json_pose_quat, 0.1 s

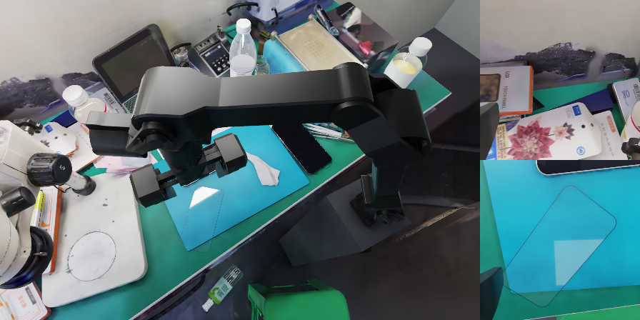R 185 25 127, 0 1 -100, -3 -100 -1, 86. L 356 305 315, 83 0 -56, -1 -100 -2, 86. Camera 1 24 595, 37 -19 -91, -44 -90 0
{"right": {"position": [0.185, 0.025, 0.127], "rotation": [0.006, -1.000, 0.014, -0.001], "gripper": 0.086}, "left": {"position": [0.356, 0.305, 0.315], "rotation": [0.006, -0.884, 0.006, -0.468], "gripper": 0.086}}

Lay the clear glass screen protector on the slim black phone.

{"right": {"position": [0.178, 0.028, 0.111], "rotation": [0.006, -0.997, 0.075, 0.000]}, "left": {"rotation": [0.005, -0.883, 0.006, -0.469]}}
